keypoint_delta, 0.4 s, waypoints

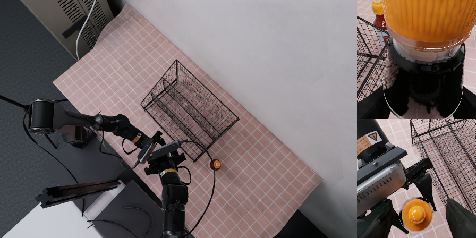R -61 815 67, -22 78 58, 93 -2 37, 56. L -62 919 64, 73 50 -47, -54 0 -84, 55. Camera 1066, 0 97 23, 100 0 0

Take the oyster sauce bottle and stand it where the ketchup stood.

R501500498496504493504505497 L501498500510496512495496489
